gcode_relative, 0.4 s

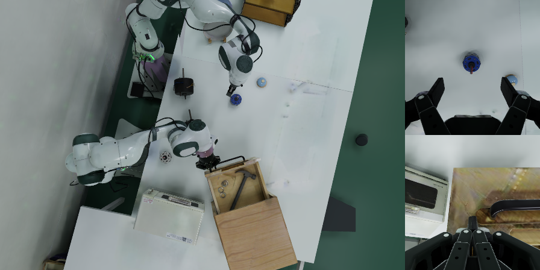R 571 -295 294, 34 -55 -77, 86 51 1, 1. L 583 173 264, 0 -1 -100, 22 97 -1, 87. Camera 503 -193 1554, -1 5 -100, 97 25 0

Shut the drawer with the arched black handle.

T1 G91 G1 X40.4 Y-65.5 Z0.7 A0.0 B0.0 C0.0 S0.1
T2 G91 G1 X0.1 Y0.4 Z0.2 A0.0 B0.0 C0.0 S87.3
